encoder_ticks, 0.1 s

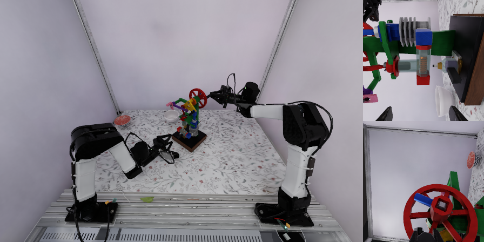R joints 14 115 82 44 -64 97, 471 -146 320, 25 96 10, 8 8 -99, 15. L joints -47 116 28 86 -6 90, 317 84 128, 75 -66 -1, 0 1 -100, 57. Camera -176 4 666, 77 2 -64, 1 -100 -2
2212,3356,2976,2543,1324,3148,15,1518,3366,2365,3029,1981,3074,57

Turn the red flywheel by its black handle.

2214,3351,2980,2531,1334,3148,0,1518,3366,2365,3029,1981,3074,58
